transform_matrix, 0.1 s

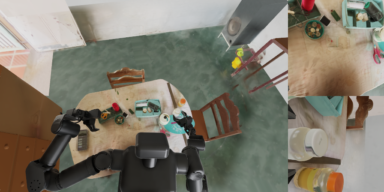R 387 -259 52, 84 42 -34, 45 -89 -1, 80. L 227 334 272, 2 -47 -88, -100 -5 0, 107. Camera 17 40 1204, 41 1 -91, 5 -100 2
right matrix: 0.309 0.449 0.838 0.387 0.149 -0.893 0.424 -0.259 0.939 -0.006 -0.343 0.052; gripper: 0.080
left matrix: 0.048 -0.999 0.024 0.227 -0.882 -0.054 -0.469 0.334 0.469 0.002 -0.883 0.272; gripper: 0.107

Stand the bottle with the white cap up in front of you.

right matrix: 0.308 0.457 0.835 0.390 0.158 -0.890 0.429 -0.256 0.938 0.000 -0.346 0.050
left matrix: 0.049 -0.999 0.023 0.227 -0.882 -0.054 -0.469 0.334 0.469 0.003 -0.883 0.272
